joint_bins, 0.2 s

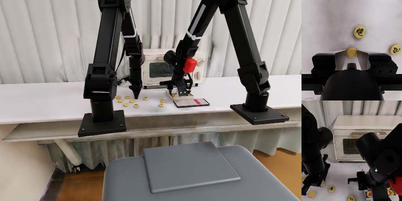R joints 29 117 57 -8 9 -158, 363 -73 17, 38 3 -93, 10 -99 0, 33. L joints -21 126 76 -38 -2 -99, 363 120 13, 0 -1 -100, -99 15 -1, 25. Camera -470 174 352, 91 -14 -40, -15 -99 0

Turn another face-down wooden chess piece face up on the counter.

125 135 142 123 127 125 99 128 122 129 121 128 128 45
